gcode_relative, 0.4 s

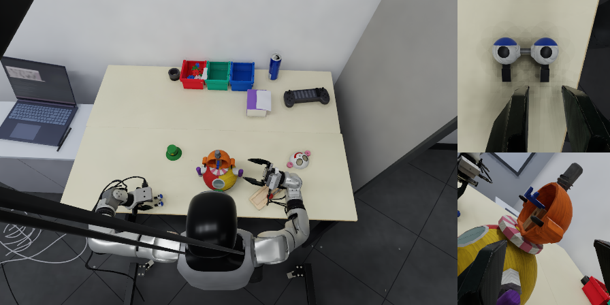R 286 -92 178, 18 96 20, 73 -26 63, 64. L 197 290 31, 11 -49 -87, -98 -21 -1, 24. Camera -110 -47 1058, 47 3 -88, 2 -100 -2

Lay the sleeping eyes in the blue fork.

T1 G91 G1 X0.0 Y0.0 Z0.0 A0.0 B0.0 C0.0 S63.9
T2 G91 G1 X1.5 Y-5.9 Z-10.0 A0.0 B0.0 C0.0 S23.1
